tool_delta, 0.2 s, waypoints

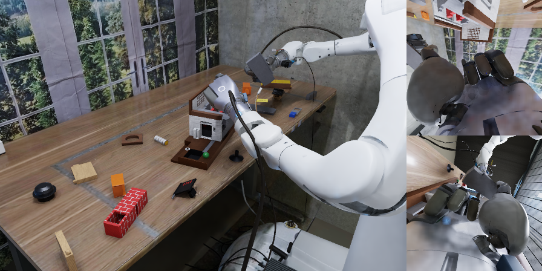R 205 319 1068, 3 -3 -100, 80 -59 4, 50, tips -74 -131 231, -74 -195 231, -38 -144 129, -10 -143 128, 2 -156 117. L 79 354 946, 6 51 86, -84 -44 32, 68, tips -74 125 224, -73 206 224, -30 148 125, -9 148 127, 6 160 114. Camera 550, 0 48 88, 100 0 0

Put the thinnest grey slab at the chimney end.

R487499491491484506487t500501500i500500500m500500500 L483515507500506519503t500501500i500500500
